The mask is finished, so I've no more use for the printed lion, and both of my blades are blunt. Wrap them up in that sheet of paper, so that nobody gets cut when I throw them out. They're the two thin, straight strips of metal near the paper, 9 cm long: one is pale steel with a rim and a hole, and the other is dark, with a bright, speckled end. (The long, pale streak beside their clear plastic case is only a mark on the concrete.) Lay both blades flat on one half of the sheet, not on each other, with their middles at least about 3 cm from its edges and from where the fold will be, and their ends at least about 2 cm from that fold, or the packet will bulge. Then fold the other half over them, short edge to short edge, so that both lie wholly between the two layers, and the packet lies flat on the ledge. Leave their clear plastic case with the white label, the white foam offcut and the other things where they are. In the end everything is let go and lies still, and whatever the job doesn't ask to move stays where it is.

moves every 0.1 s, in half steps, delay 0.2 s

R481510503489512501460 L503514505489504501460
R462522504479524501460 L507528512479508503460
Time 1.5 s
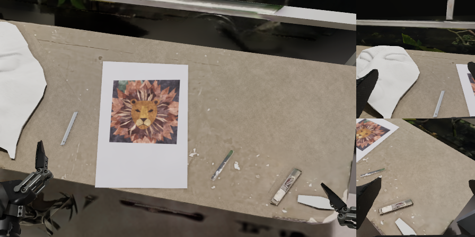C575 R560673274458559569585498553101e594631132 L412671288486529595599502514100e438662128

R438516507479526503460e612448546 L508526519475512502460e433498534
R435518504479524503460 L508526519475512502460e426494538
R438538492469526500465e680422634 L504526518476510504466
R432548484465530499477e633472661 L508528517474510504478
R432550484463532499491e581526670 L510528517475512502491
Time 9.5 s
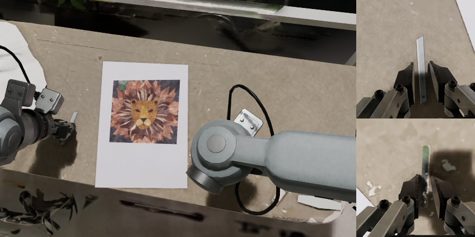C575 R510718280503600505581500442011e593620256 L421719305508597525595500469012e399578226

R502500501500500500493 L498502499500500500492
R500500500500500500493 L498502499500500500492
R500500500500500500493 L498500499500500500492
R500494500 L498494499
R500488500 L498490499
R500468500 L500470500
R498452501 L501452502
R494464507 L502462507
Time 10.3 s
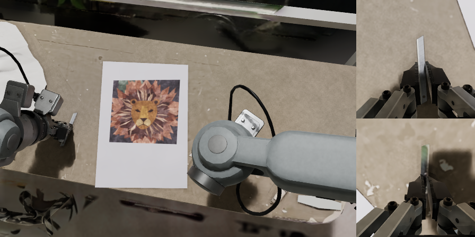C575 R511717279504600504582499442008e594619256 L421717304508597524595500468009e398577226

R493484504 L505482505
R498496501 L506496502
R498496501 L504496501
R498496501 L503496503
R498496501 L503496503
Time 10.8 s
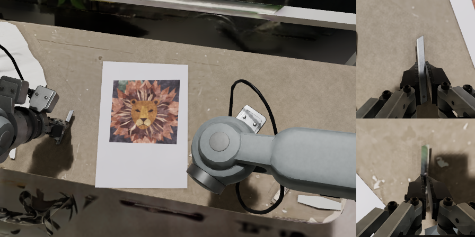C575 R511712280503600505582500442008e595618257 L421713305508597525595500469009e397574225

R498496501 L503496503
L501496502
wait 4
R494496500500490500493 L524488486500504500492
R489494501500480500493 L548476473500506500492
R489494501500480500493 L555474471501508498492
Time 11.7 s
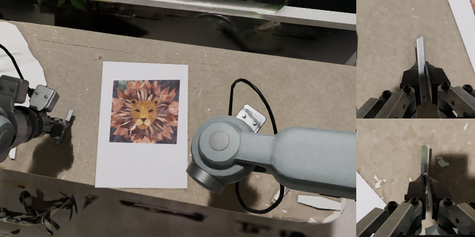C575 R510712280503600505583500444008e594617257 L422712304508597525595501468009e397573224

R491496502500478500493 L558482470501508498492
R489494501500476500493 L559488464500508500492
R489496501500478500493 L561490466500508500492
R487496503500478500493 L562498467500508500492
R487496503500476500493e490482514 L565504465500508500492
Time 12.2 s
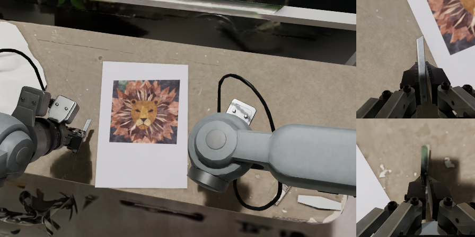C575 R508710281502600505591500459008e594616259 L434708297509597524593501463009e397568224

R488498505502480501493e490480514 L563506465501508498492
R490498506502478499493 L556522467501508498492
R487498503501474498493 L549542470500506500492
R487498503500480500493 L543544472
R488498505500478500493 L523534483
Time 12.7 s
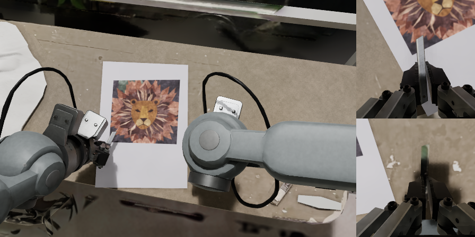C575 R505709281501600506598500479008e592613261 L448710290510596525591501458009e399568225

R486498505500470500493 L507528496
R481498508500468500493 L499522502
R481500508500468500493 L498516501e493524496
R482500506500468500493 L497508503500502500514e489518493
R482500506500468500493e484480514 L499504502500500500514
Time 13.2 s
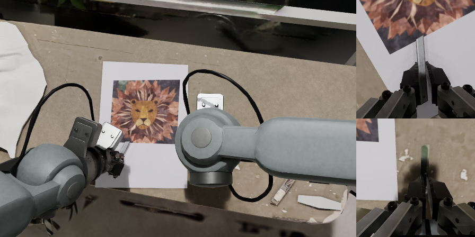C575 R501708282499600505600500503008e589611263 L453717287511597524590501456009e402574228

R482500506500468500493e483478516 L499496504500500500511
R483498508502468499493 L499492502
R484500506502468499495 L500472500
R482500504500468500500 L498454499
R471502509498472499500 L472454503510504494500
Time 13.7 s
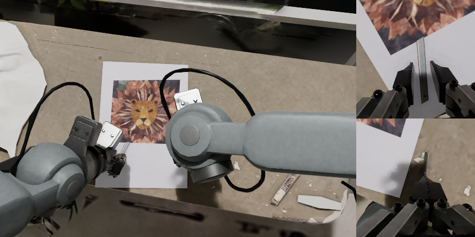C575 R495707283498600506594500535000e586607266 L452716287511597523590500456021e400574227

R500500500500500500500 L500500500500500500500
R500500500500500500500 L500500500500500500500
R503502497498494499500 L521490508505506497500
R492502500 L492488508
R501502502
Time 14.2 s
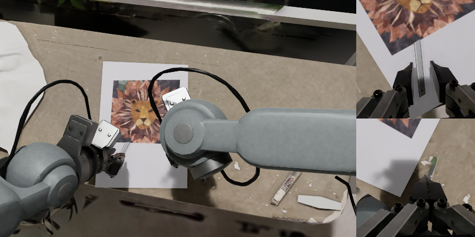C575 R493706283497600505589501545000e584607267 L452710288513596526589500454021e398571225

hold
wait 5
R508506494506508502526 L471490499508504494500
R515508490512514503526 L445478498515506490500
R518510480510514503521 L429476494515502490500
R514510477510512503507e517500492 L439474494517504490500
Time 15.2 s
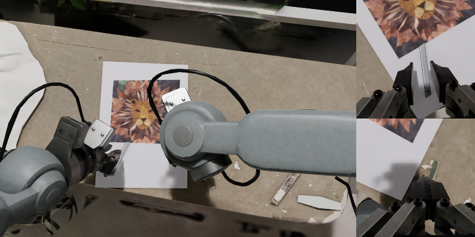C575 R494707284496599510592500540019e585607267 L447708288517593532588500452021e393569219

R516512479512514503500e517500492 L437470494518506488500
R516512479512512503500 L438474492515504490500e443504425
R513514481512514503500 L437472496517504490540e446510422
R511516480511516505500 L443466497518504486540
R511516480509514504500 L443468497516504488540
